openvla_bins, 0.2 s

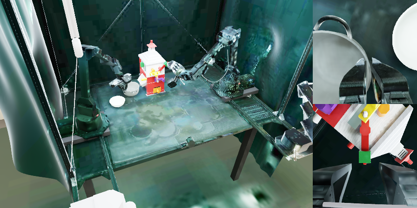R 87 -237 1424, -54 -38 75, -60 -45 -66, 41. L -218 -89 1548, 24 83 50, -74 49 -46, 3. Camera 936, 0 -78 -62

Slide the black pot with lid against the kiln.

128 128 128 128 128 128 193 129 126 129 128 134 132 3
